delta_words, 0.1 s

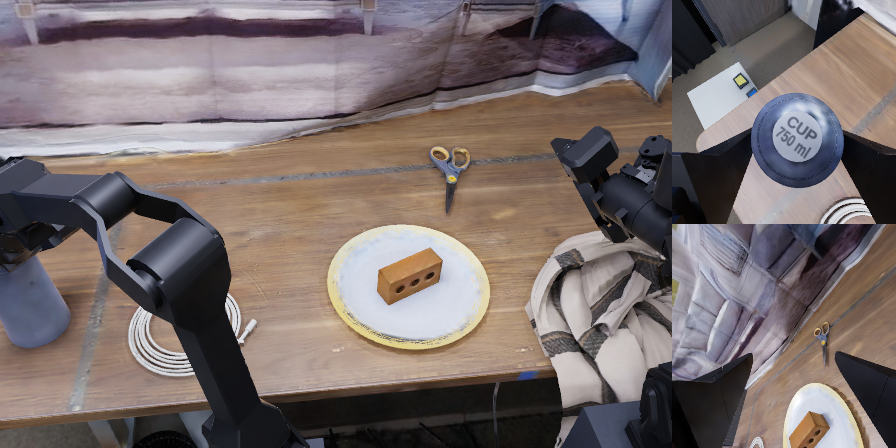R 322 529 661, -37 17 91, 58 81 8, 85. L -451 634 569, -47 82 32, 57 0 82, 70. Camera 768, 0 70 72, 100 0 0

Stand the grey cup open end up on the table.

R right 0 open 1 L right 3 up 29 near 1 close 42
